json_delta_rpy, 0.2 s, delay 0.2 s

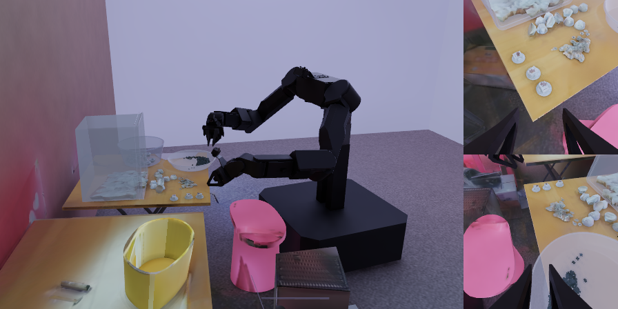R 505 -110 117, 40 76 -51, 88 -47 0, 18. L 608 254 88, 54 -58 -61, -73 -68 0, 49. Camera 1066 1754 772, -32 -88 -34, -94 34 0

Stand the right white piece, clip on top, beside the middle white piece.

{"left": {"grip": 0.50}}
